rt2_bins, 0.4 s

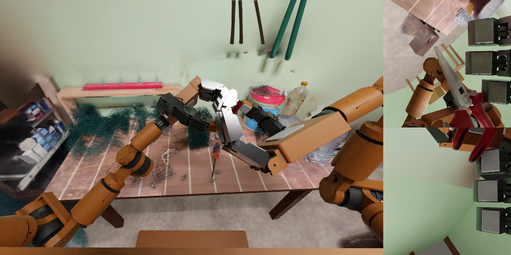R 399 -110 409, 83 38 41, 55 -66 -50, 47, tips -135 -52 132, -147 -106 131, -124 -134 129, -101 -159 116. L 411 -78 341, -69 -61 -39, 72 -60 -35, 41, tips -131 58 131, -152 122 125, -108 131 126, -82 154 114. Base. Head 0 43. Camera 84 2 627, 73 0 -68, 0 -100 0

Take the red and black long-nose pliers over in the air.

0 127 127 128 128 127 127 129 128 129 129 120 122 129 119 120 128 119 120 128 128 128 129 128 128 128 173 128 128 128 128 128 128 128 128 128 128 128 128 128 128 128 128 128
